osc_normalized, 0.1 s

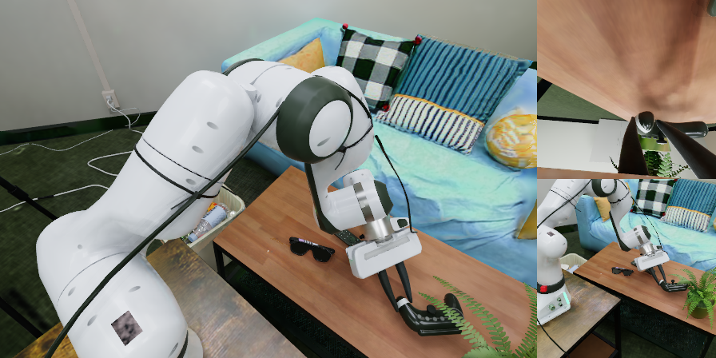R 472 -318 58, -34 -73 -59, 91 -42 0, 38. Camera 11 -260 808, 53 47 -71, 66 -75 1

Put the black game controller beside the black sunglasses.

[0.005, 0.012, 0.000, -0.002, 0.002, -0.021, 0.26]
